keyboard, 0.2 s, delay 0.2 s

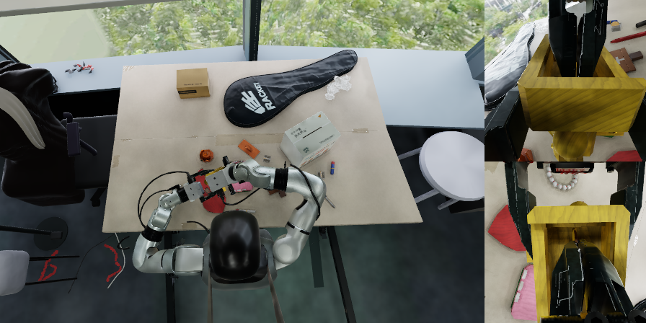R -90 869 243, -62 79 3, -39 -34 85, 1. L -95 876 242, 86 18 47, 39 35 -85, 62. Camera 1039, 0 94 33, 100 0 0

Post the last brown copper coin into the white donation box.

R> d5 r15 s4 x1 L> x41
